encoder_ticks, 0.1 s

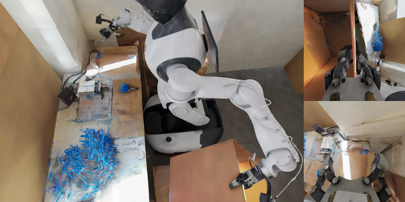R joints -91 -67 124 -110 -37 -17 65, 437 -421 589, 81 23 -53, 9 -95 -29, 120. L joints 164 -85 -159 -65 -45 -44 -71, -215 635 620, 75 33 -57, 66 -27 70, 8. Camera 160 665 1556, -4 -48 -88, -100 9 0
1013,1287,3462,792,1628,1854,2788,120,3915,1075,235,1311,1531,1547,1236,8

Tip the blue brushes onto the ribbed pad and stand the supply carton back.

1013,1287,3462,792,1628,1854,2788,120,3914,1064,193,1344,1386,1597,1175,0
